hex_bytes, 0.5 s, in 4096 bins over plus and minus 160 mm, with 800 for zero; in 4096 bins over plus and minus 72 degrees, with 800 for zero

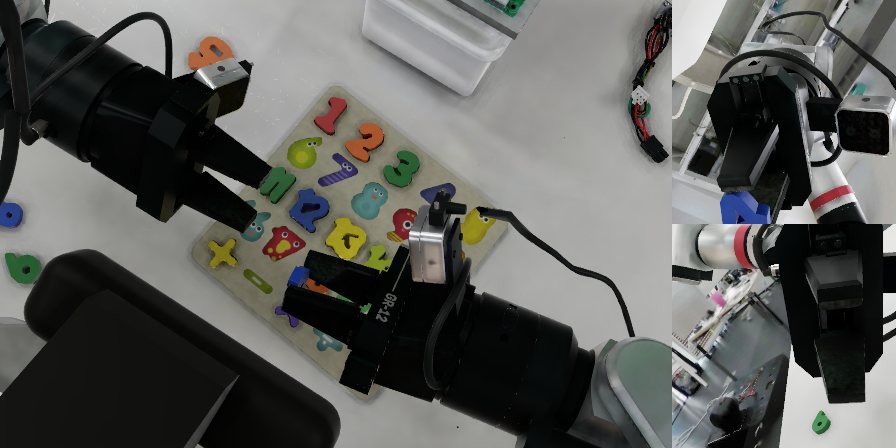R -19 637 68, -92 6 39, 33 65 69, 31. L -72 630 138, 85 0 -53, 27 -86 44, 42. Camera 826, 0 98 18, 100 0 0

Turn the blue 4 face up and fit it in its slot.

9119297877858D27F5C3D800800800800800800845
